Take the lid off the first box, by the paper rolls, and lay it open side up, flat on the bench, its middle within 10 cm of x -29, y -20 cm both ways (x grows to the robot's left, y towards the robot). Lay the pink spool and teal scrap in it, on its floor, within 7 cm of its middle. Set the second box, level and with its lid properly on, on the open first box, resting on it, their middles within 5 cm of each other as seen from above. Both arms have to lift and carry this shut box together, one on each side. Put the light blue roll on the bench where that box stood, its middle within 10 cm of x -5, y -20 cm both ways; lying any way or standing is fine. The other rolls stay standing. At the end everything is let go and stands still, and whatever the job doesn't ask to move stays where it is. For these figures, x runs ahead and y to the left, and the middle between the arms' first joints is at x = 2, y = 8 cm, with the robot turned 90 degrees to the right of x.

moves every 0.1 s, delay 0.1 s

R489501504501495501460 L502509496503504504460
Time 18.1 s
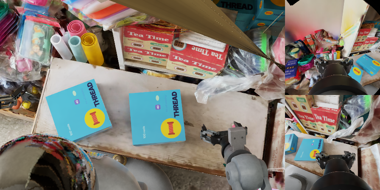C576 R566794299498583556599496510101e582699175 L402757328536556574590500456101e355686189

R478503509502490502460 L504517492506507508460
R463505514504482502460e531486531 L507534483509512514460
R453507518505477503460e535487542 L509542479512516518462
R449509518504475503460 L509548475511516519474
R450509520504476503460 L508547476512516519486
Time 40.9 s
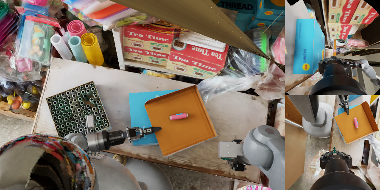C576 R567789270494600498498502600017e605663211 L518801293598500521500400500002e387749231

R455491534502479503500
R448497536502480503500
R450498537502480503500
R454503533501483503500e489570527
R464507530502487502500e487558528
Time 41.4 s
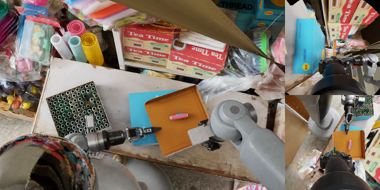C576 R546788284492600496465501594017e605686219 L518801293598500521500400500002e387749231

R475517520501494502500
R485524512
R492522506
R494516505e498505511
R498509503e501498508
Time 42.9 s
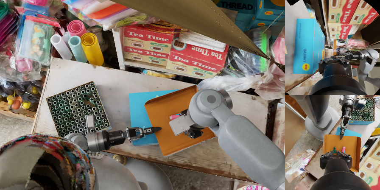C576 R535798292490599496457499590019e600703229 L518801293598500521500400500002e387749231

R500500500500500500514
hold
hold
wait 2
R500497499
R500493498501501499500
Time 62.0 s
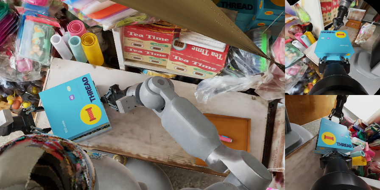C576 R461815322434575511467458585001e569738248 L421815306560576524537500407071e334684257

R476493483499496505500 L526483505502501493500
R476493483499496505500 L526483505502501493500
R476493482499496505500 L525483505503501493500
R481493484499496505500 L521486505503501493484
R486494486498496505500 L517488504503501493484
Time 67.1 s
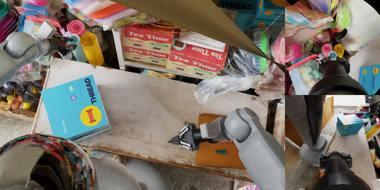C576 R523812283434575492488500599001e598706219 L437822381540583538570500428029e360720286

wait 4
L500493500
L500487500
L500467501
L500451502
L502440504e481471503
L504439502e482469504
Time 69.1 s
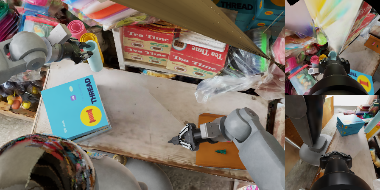C576 R523812283434575492488500599001e598706219 L463785357546583531555500417029e352700293

L539501453500508500490
L538499451500508499490
L536499449499509499490
L535500449499509500490e516504517
L535499450500508500490e520505519
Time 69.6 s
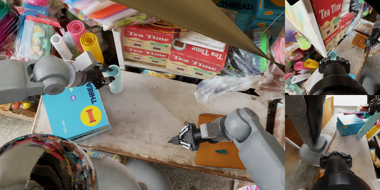C576 R523812283434575492488500599001e598706219 L480786336549583525544500410029e358703299

L536499450500509499490
L531504454499508499490
L526509461499506500490
L514517477499504500490e518503514
L505522491e512494514
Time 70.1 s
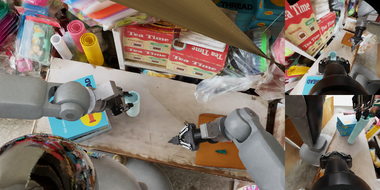C576 R523812283434575492488500599001e598706219 L495788315553583518533499406029e368708306

L497519503
L499512499
L501504501e505494507
L500503499e504494507
hold
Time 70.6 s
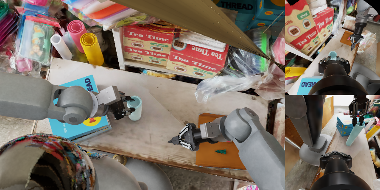C576 R523812283434575492488500599001e598706219 L496794314553583517532499405029e371706310

hold
hold
hold
hold
L500500500501500500540
L500500500501500500540
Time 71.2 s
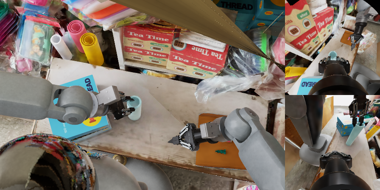C576 R523812283434575492488500599001e598706219 L495794315553583518532500405036e372706310

L500500499500500500532
L500500498499500500513
hold
hold
hold
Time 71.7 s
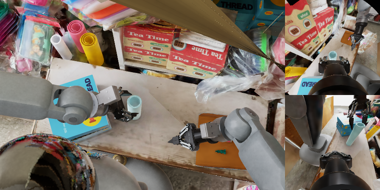C576 R523812283434575492488500599001e598706219 L495794314552583518533500405068e371705310

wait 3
L498493500
L497487499
L495473500
L493464499e493472509
L495466500e496469511
L495476498
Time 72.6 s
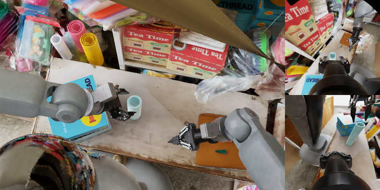C576 R523812283434575492488500599001e598706219 L493781314553583517532499405068e369698312

L496490497
L499496500e501494503
L500499503e502496503
hold
hold
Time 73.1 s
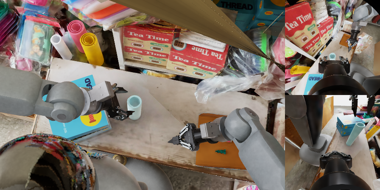C576 R523812283434575492488500599001e598706219 L492779313553583517532499405068e368694313

hold
hold
hold
hold
hold
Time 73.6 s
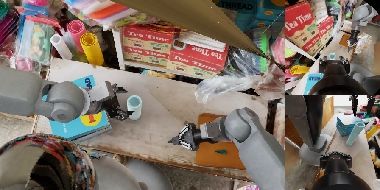C576 R523812283434575492488500599001e598706219 L492779313553583517532499405068e368694313

hold
hold
hold
hold
hold
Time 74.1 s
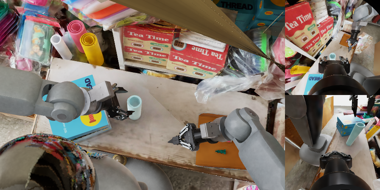C576 R523812283434575492488500599001e598706219 L492779313553583517532499405068e368694313

hold
hold
hold
hold
hold
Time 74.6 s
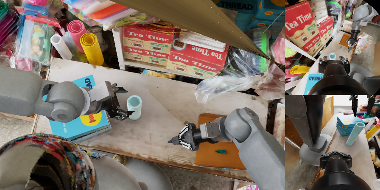C576 R523812283434575492488500599001e598706219 L492779313553583517532499405068e368694313

done
